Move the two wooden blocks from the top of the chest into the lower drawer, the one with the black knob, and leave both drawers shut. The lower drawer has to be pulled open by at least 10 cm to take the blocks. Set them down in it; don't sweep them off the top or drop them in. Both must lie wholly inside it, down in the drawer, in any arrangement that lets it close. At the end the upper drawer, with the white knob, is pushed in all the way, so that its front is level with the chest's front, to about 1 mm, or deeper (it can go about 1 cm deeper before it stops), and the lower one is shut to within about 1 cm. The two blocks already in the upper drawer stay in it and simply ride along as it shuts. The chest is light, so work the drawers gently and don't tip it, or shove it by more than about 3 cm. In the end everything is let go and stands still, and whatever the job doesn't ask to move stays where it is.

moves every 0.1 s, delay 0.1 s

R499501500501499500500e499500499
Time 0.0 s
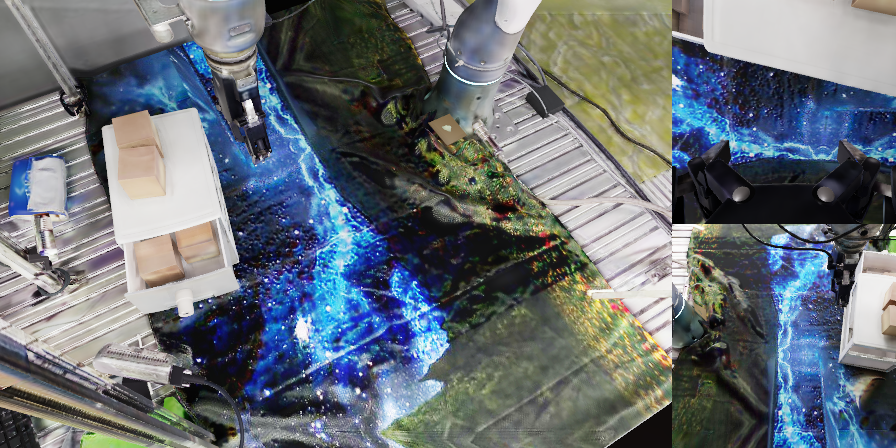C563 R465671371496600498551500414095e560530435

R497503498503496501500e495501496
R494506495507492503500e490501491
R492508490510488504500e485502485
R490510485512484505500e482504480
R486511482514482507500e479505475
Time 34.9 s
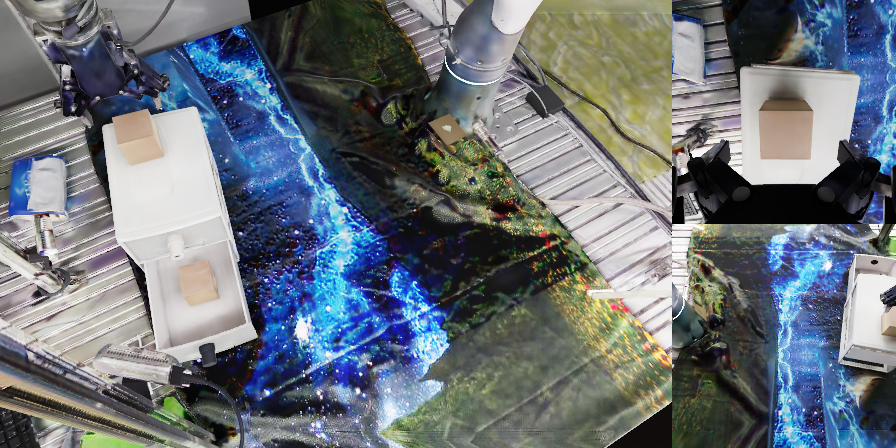C563 R418662373496600503407498464095e531539421

R506528507e493504497
R503511505
R498500502
R497499501
R497499501
R498500501
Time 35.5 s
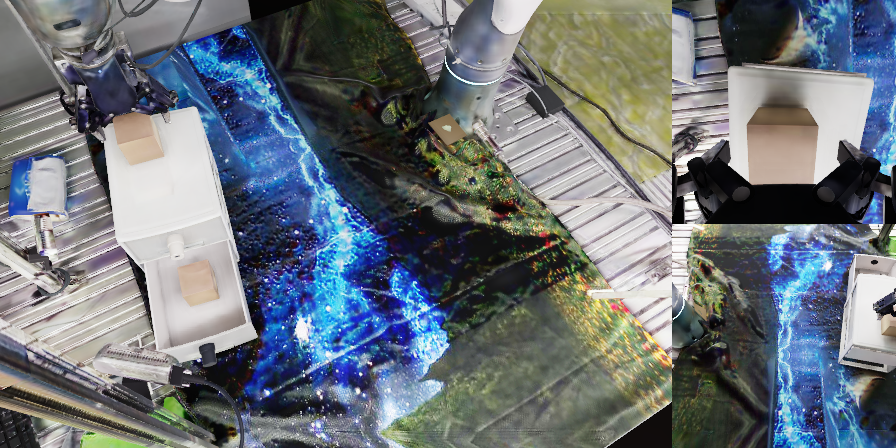C563 R420670375498600505407500463095e530540420

hold
hold
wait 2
R500500500500500500460
R500500500500500499460
R500500500500500499460
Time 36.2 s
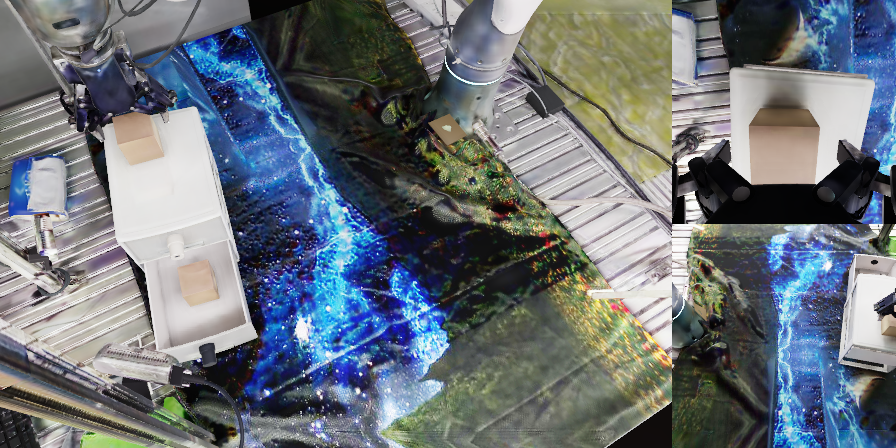C563 R420669375498600505407500463078e530540420

R500500500500500500460
R501500500500500500460
R502500500500500500460
R501494500500500500460
R501488500500500500460
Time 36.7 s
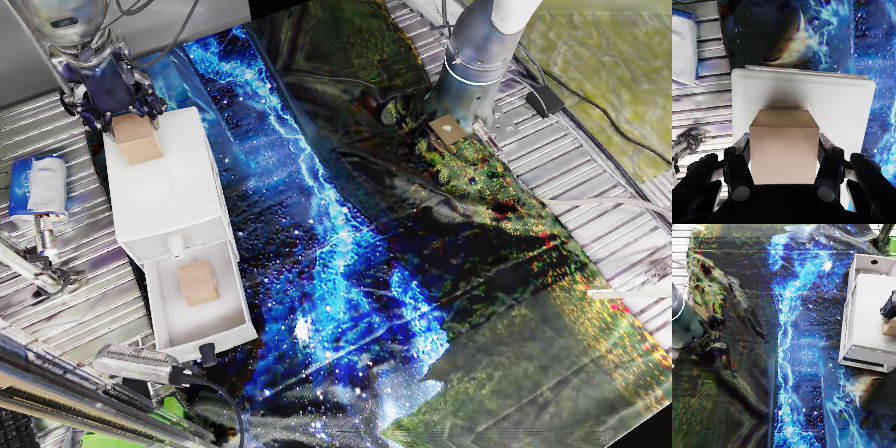C563 R420669376498600505407500463060e530540420

R499483499
R497480497
R497486497
R498493497
R499497498
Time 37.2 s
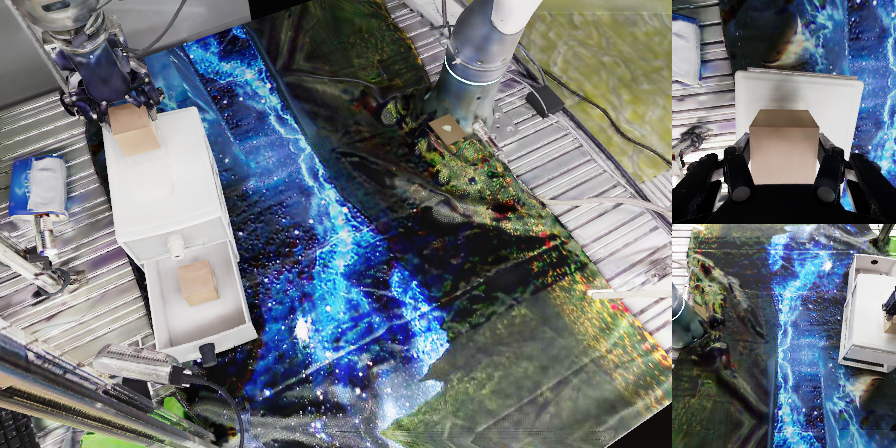C563 R420664376498600505407500463060e531539421

R500498498
R500498498
R500498498
R500498498
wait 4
R503501486e497502494
R511503448500501500490e494506482
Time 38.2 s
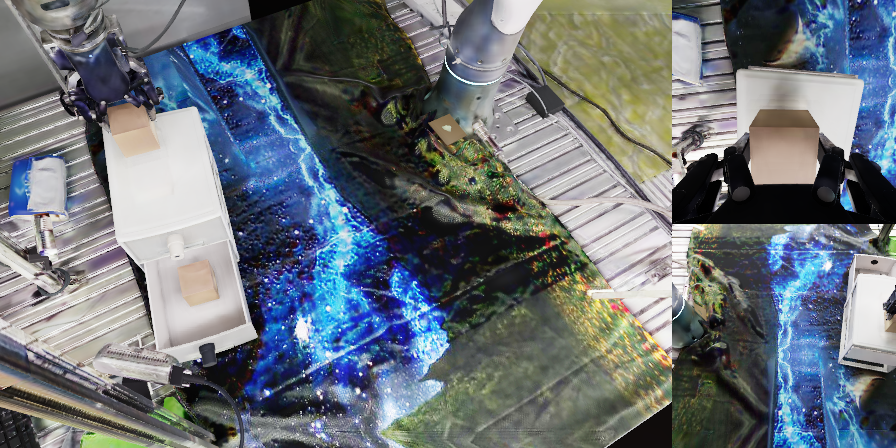C563 R420663374498600505407500464060e531540418

R525506403500502500490e491511466
R542509372500501499490e492516454
R555508366500500500490e496517450
R553506387e501515456
R538504428500499500490e503510471
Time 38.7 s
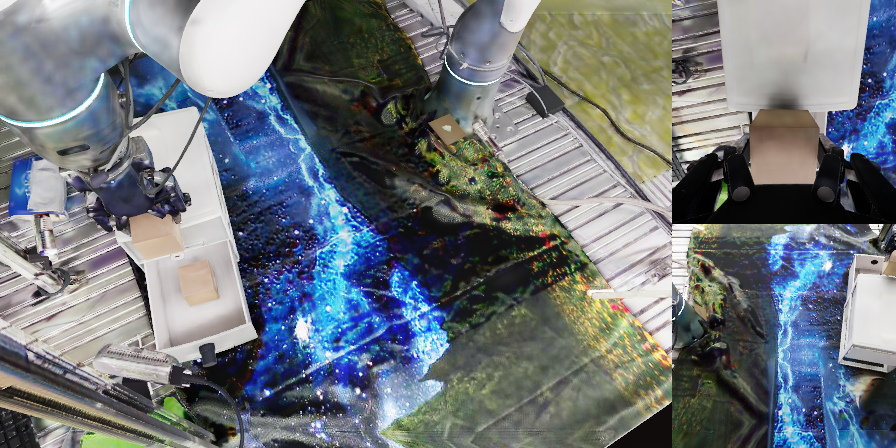C563 R442667320498600505405500468060e529545403

R513502472e500505487
R496500498
R494500504
R496501504
R497501503
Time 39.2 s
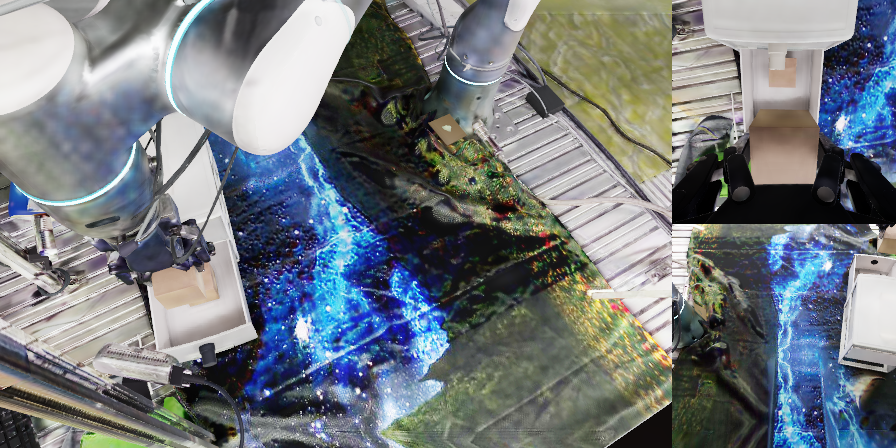C563 R446667312499600505405500468060e530547397

R497501503
R497501503
R498501502
hold
hold
hold
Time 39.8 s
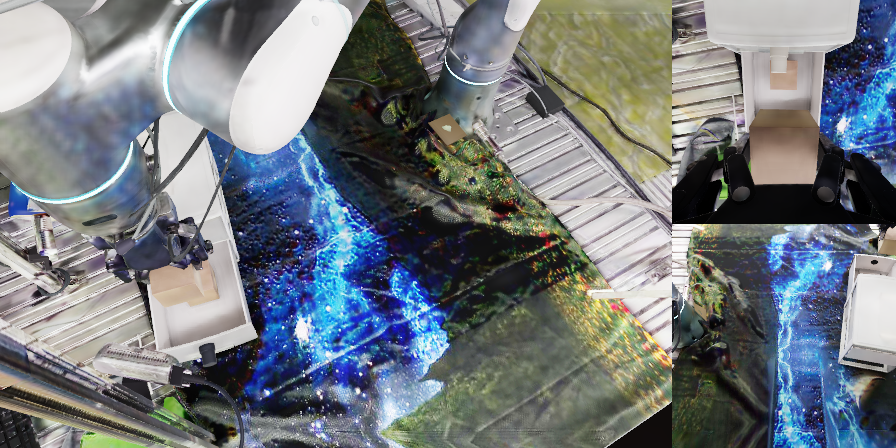C563 R445667313499600505405500469060e528549396

hold
R499515498e497503496
R496552494e489514485
R498597495e480527473
R508626504502500498490e475536465
R516622513503500497490e478537468
R516584516503500498490e485526478
